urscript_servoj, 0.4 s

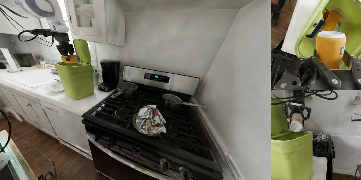R joints 4 -15 13 -115 0 108 73, 497 145 329, 13 0 -99, 83 55 11, 58. Camera 139 -589 438, 82 37 -44, 46 -88 10
servoj([0.0619, -0.2624, 0.2212, -2.0109, 0.0041, 1.8840, 1.2796])
rq_move(88)

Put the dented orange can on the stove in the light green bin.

servoj([0.0761, -0.0807, 0.2367, -1.9982, -0.0243, 1.9541, 1.1477])
rq_move(205)
